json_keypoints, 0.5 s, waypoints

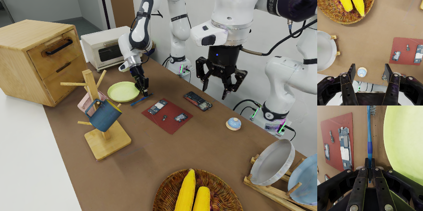R 490 -100 21, 7 67 -74, 14 -74 -66, 7. L 501 327 306, -6 -1 -100, 24 -97 -1, 62. Camera 898 574 638, -44 -60 -67, -80 59 0
{"right": {"points": [481.4, -180.6, 109.3, 487.8, -90.0, 29.8, 491.7, -110.3, 11.7]}, "left": {"points": [508.0, 327.9, 425.4, 510.5, 287.0, 305.4, 490.9, 366.4, 305.9]}}

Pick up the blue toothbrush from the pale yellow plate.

{"right": {"points": [481.5, -180.7, 109.6, 488.5, -92.8, 27.6, 491.3, -107.6, 14.4]}, "left": {"points": [513.7, 271.3, 403.3, 512.3, 240.0, 285.2, 502.2, 285.1, 282.4]}}
